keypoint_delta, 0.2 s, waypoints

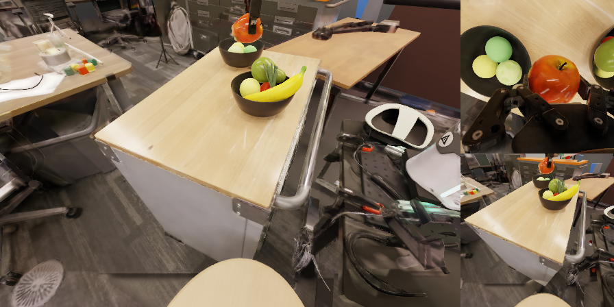R 56 162 643, -1 100 4, 6 4 -100, 71. Camera 310, -1 75 67, 100 1 0

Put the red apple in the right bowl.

R502497592517504450491497529
